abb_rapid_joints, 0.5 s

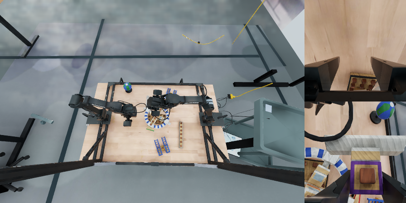R joints 1 116 115 -62 27 -7, 70 26 240, 44 43 -79, 89 -8 45, 31. L joints 0 76 42 -41 0 0, -4 204 75, 0 -26 -97, 100 -2 1, 55. Camera -290 22 1046, 41 1 -91, 2 -100 0
T_ROB_R: MoveAbsJ [1.5,115.6,115.4,-61.6,26.8,-7.2], vmax, fine, tool0;
T_ROB_R: g_MoveTo 31.2;
T_ROB_L: MoveAbsJ [0.0,75.5,41.9,-41.0,-0.4,-0.2], vmax, fine, tool0;
T_ROB_L: g_MoveTo 54.7;

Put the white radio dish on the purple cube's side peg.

T_ROB_R: MoveAbsJ [4.6,109.0,103.3,-56.4,23.3,16.4], vmax, fine, tool0;
T_ROB_R: g_MoveTo 0.0;
T_ROB_L: g_MoveTo 55.2;
